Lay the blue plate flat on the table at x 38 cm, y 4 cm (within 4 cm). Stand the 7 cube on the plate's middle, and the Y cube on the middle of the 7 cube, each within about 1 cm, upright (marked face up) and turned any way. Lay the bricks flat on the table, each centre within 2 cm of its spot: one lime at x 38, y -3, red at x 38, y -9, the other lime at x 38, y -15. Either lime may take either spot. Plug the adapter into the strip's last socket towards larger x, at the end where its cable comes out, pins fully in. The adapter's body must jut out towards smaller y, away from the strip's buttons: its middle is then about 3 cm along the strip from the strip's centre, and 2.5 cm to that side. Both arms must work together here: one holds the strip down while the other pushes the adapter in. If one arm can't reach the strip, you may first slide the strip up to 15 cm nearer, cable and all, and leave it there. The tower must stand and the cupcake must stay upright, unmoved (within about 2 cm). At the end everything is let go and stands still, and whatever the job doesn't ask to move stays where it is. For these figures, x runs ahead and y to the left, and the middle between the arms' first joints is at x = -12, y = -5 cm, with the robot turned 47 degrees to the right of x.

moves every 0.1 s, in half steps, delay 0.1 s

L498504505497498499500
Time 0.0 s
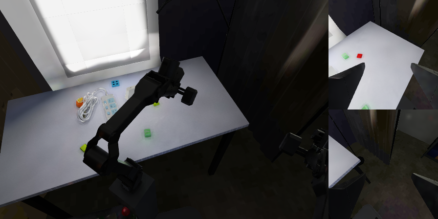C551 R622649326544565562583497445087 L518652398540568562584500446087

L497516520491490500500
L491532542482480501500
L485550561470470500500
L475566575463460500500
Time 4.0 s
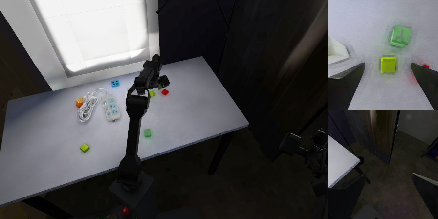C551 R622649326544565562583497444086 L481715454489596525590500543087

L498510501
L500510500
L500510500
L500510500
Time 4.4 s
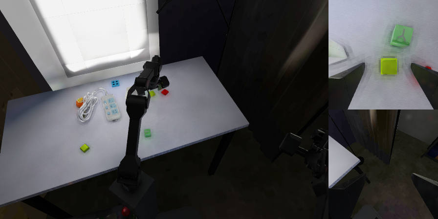C551 R622649326544565562583497444086 L481716454489596525590499543087

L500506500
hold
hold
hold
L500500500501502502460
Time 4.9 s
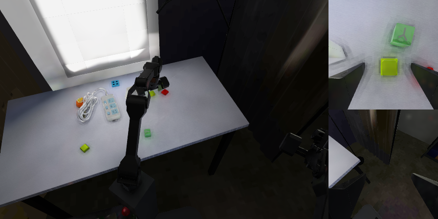C551 R622649326544565562583497444086 L481717454489596525590499543087

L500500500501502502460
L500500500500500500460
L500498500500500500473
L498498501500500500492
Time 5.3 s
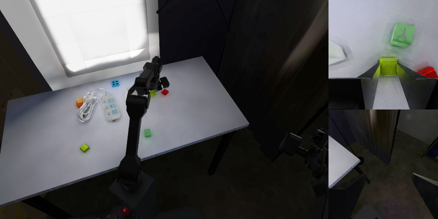C551 R622649326544565562583497444086 L481717454488596526591500542030

L500502500500500500493
L500500500500500500494
L500500500500500500494
L500498500500500500494
L500500500500500500504
L500492500
L500484500
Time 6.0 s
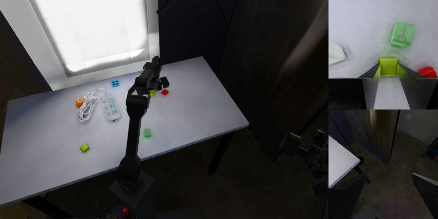C551 R622649326544565562583497444086 L481717454488596526591500542028

L506472494
L511464492
L506478494
L504494498
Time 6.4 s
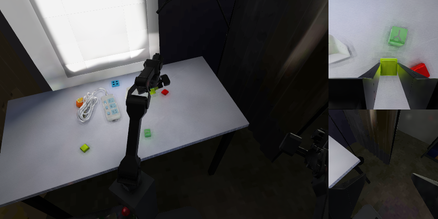C551 R622649326544565562583497444086 L483711453489596526591500542028

hold
hold
hold
L511502492500502500500
L542498473500506500500
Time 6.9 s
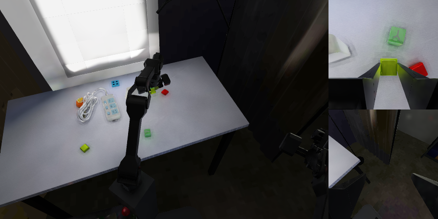C551 R622649326544565562583497444086 L483711453488596526591500542028

L580496442500512500500
L607496412497516499500
L610502392499518498500
L600506379500518500500
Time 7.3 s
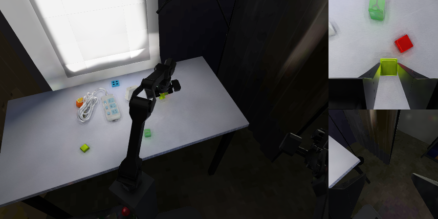C551 R622649326544565562583497444086 L502711437491596526595500532028

L580506383500516500500
L556506403500512500500
L531504440500508500500
L512502475
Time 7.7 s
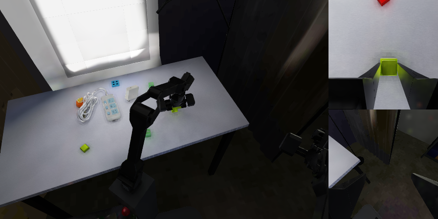C551 R622649326544565562583497444086 L514712419493596527597500524028

L502500495
hold
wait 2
L500512500
L501536502
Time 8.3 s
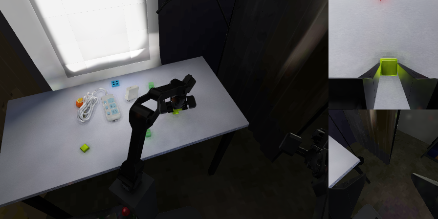C551 R622649326544565562583497444086 L515712417494596527597500523028

L500544500
L500528500
L500508500
hold
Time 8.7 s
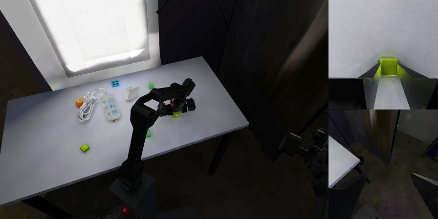C551 R622649326544565562583497444086 L515717417494596528597500523028

hold
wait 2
L499502498500500500529
L499502498500500500529
L497502499498500501519
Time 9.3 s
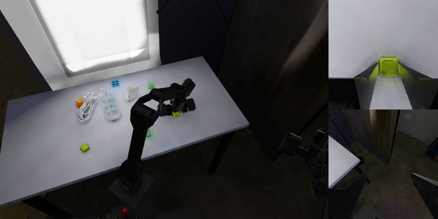C551 R622649326544565562583497444086 L515718417494596527597500523048

hold
L503490501
L502484499
L499470507500504500500
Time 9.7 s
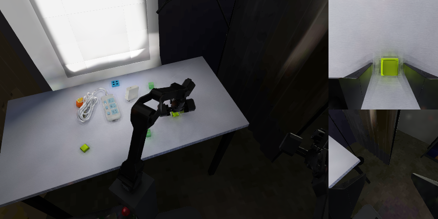C551 R622649326544565562583497444086 L515717417493596527597500523057

L500462516498508501500
L498474513500506500500
L500492504
hold
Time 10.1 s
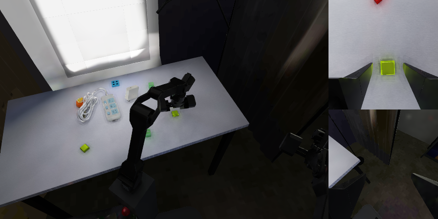C551 R622649326544565562583497444086 L515712419494596527598500519057

hold
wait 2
L499498503498502501500
L497498511498506501500
L499496523497514499500
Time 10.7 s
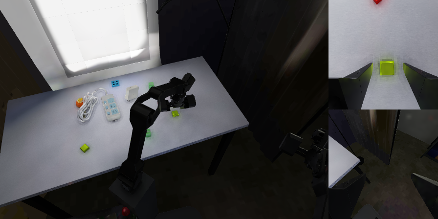C551 R622649326544565562583497444086 L515712420495596526598501518057

L499496535496522500500
L494496544496526502500
L494496551496532502500
L490496556496536502500
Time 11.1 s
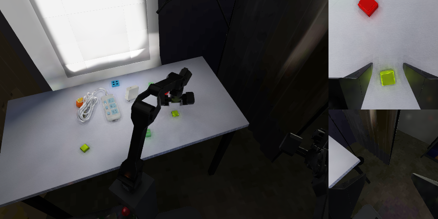C551 R622649326544565562583497444086 L514711428499597524600501501057

L488494561498538501500
L483494564500540500500
L475498564500542500500
L472496561502540499500
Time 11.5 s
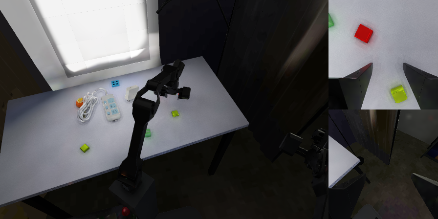C551 R622649326544565562583497444086 L511710440506597522596500473057

L472498557503538501500
L471498552504538500500
L472500545506536499500
L474500539506530499500
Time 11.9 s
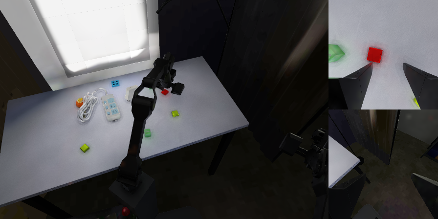C551 R622649326544565562583497444086 L505710450513597522586500449057

L476502531504524500500
L482502521504518500500
L491502512502510499500
L496500505
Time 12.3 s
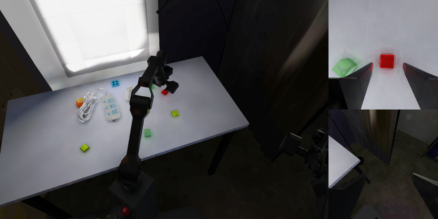C551 R622649326544565562583497444086 L501711455517596523579501439057

hold
hold
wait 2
L502514504
L505538509500502500500
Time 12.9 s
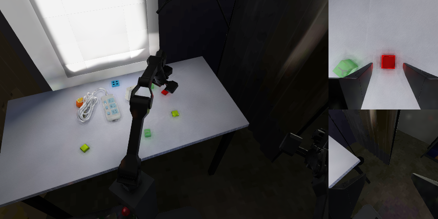C551 R622649326544565562583497444086 L502711455517596523579501439057

L504546507
L502528504
L501508502
hold
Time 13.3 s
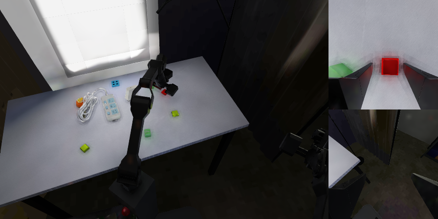C551 R622649326544565562583497444086 L502717456517596523578501438057

hold
hold
L499500498498502501466
L500498500500502500466
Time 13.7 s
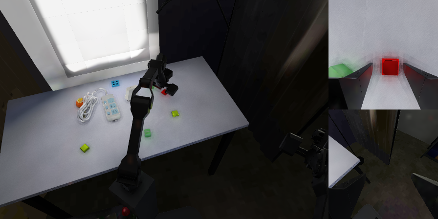C551 R622649326544565562583497444086 L502717456517596522578501438041

L499502498500500500481
L500502500500500500495
L502500499498500501495
L500502500500500500495
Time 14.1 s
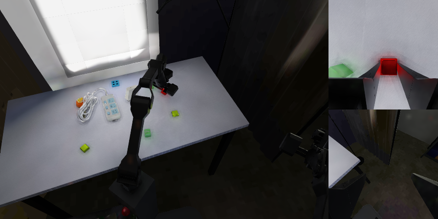C551 R622649326544565562583497444086 L502717456517596522578501437028

L500500500500500500505
hold
hold
hold
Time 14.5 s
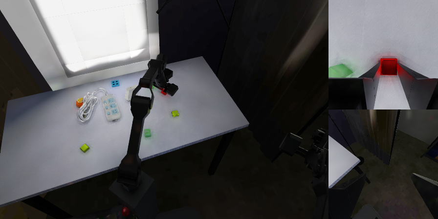C551 R622649326544565562583497444086 L502717456517596522578501437028

L500492500
L500486500
L501472493500504500500
L500464487500506500500
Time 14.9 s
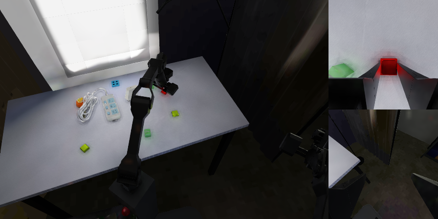C551 R622649326544565562583497444086 L502715456517596522578500437028

L501474490
L499488498
hold
hold
